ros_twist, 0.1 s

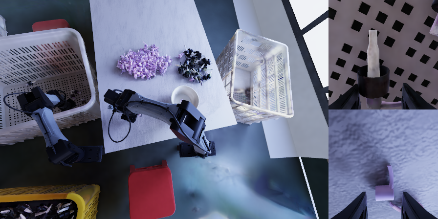R 197 51 444, 2 0 -100, 94 -34 2, 36. L 357 577 37, 14 10 -99, 71 -71 3, 44. Camera 29 -15 1157, 26 -15 -95, -4 -99 14

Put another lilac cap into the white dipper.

right_twist: {linear: {x: -0.003, y: -0.007, z: -0.005}, angular: {x: 0.00, y: 0.00, z: 0.00}}
right_gripper: {position: 0.036}
left_twist: {linear: {x: -0.019, y: -0.011, z: -0.011}, angular: {x: -0.07, y: 0.01, z: 0.00}}
left_gripper: {position: 0.045}
